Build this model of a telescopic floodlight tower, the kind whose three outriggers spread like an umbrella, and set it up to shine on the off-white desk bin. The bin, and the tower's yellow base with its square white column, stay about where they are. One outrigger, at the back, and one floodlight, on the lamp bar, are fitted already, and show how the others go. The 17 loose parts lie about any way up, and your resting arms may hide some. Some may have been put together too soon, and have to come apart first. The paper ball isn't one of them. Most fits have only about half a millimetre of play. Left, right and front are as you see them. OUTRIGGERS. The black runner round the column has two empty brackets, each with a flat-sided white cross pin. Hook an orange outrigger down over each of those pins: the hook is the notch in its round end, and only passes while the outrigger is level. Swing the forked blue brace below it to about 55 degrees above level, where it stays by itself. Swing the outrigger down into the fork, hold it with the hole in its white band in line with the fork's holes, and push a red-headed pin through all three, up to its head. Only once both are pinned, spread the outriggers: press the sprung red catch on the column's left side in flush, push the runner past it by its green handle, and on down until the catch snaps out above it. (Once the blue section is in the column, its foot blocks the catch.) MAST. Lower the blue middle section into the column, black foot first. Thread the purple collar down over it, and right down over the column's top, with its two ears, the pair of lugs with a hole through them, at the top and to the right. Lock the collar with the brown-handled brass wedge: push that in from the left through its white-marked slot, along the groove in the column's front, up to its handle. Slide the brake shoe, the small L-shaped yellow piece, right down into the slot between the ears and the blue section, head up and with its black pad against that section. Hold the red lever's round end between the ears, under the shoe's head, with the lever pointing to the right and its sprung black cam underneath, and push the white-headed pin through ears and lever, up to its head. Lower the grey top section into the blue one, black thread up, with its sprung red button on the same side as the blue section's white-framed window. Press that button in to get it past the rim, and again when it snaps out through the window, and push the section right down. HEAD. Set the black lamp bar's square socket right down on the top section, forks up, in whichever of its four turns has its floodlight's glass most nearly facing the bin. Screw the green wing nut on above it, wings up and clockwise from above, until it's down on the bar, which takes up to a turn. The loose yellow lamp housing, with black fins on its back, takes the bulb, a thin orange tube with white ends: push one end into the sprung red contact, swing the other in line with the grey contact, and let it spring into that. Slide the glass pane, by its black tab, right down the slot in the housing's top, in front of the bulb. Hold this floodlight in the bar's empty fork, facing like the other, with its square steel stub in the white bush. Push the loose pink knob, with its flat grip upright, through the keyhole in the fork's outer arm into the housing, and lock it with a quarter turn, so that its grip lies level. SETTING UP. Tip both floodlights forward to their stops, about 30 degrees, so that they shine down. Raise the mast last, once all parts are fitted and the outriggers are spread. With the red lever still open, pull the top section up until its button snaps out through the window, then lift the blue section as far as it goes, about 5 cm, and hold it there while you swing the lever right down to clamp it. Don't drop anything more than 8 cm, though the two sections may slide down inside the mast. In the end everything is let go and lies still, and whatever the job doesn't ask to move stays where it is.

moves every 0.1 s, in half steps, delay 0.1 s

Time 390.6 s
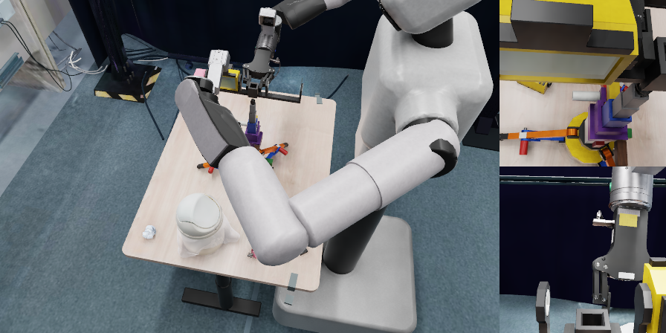C553 R504678449480502402402499520025e587644536 L488695426516588545598491484040e515634323

R500514496 Le498488500
R502508496
hold
hold
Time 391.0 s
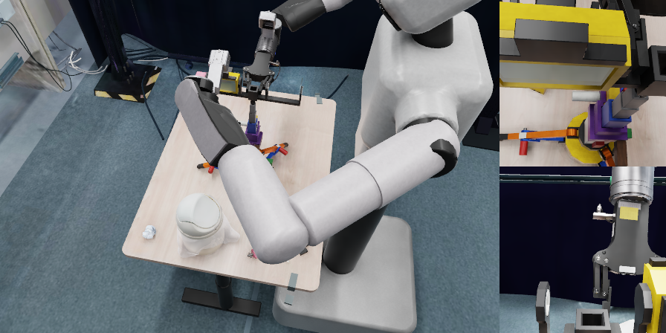C553 R505680449480502402402499520025e586645535 L488695426516588545598491484040e514633323

hold
R498506498498500500490
R496510498
R496510498
R498506498
